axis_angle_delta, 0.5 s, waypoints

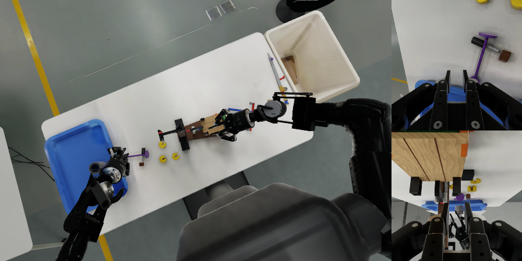R 302 -49 122, 6 79 -61, -100 7 0, 23. L 342 334 88, 47 -11 -88, -88 -2 -47, 25. Camera 235 51 926, 11 -4 -99, -33 -94 0

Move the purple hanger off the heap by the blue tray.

right position: 0.0 0.0 0.0; rotation: 0.96 0.27 0.02 0.1; gripper: 2.4
left position: -3.2 -1.8 -2.1; rotation: 0.41 0.77 -0.48 13.9; gripper: 2.3
